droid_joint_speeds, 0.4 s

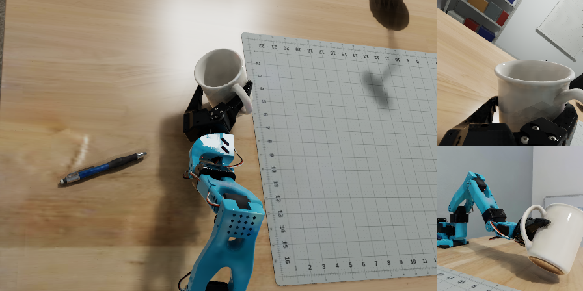R joints 11 43 12 -48 -53, 357 -70 58, 97 -18 -15, -6 -82 57, 71. Camera -31 237 784, 34 -36 -87, -14 -93 34

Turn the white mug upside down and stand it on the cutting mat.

[0.52, -0.03, 0.00, 0.04, 1.44, 0.74]
